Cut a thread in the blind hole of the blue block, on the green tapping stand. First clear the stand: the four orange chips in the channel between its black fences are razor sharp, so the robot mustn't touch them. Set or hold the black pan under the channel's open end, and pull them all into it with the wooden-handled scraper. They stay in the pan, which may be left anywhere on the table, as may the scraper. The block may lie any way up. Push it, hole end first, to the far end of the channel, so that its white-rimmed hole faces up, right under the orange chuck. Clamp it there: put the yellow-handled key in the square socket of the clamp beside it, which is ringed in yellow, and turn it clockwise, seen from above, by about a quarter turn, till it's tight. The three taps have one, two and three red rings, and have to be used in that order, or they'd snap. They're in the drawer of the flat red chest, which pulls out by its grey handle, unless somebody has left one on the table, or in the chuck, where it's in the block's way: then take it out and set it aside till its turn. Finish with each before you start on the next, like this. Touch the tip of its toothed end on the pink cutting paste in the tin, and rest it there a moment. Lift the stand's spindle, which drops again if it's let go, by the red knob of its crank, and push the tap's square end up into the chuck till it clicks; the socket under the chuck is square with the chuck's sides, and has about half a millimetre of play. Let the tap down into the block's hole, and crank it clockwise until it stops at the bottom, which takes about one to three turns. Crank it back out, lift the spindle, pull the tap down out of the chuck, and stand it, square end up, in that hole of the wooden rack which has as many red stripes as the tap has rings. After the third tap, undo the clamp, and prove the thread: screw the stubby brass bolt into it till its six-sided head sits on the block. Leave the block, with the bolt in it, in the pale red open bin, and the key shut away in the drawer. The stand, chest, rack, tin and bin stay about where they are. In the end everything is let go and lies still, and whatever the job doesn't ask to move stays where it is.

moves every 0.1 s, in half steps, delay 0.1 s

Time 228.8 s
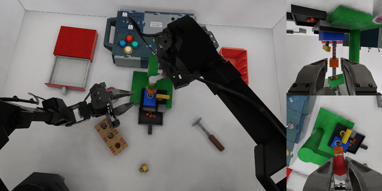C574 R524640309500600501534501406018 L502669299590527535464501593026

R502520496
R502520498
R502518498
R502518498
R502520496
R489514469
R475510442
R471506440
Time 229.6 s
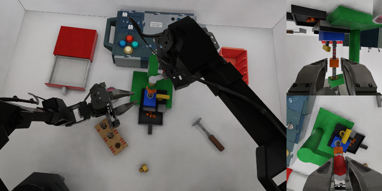C574 R525640308500600502533501405018 L502669299590527535464501593026

R452508428498494498490
R435510417498492500490
R436510427498492502490
R425510440500490502490
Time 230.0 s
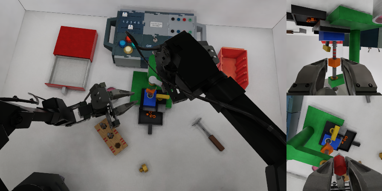C574 R520641296501600500532499405018 L502669299590527535464501593026

R432510455
R449510470
R442510473496494498490
R439510495494492498490
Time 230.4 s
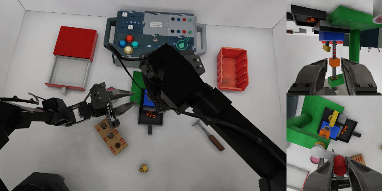C574 R513641295500600503530503405018 L502669299590527535464501593026

R445510513494490498490
R465510537494492498490
R482508556496494500490
R496510545
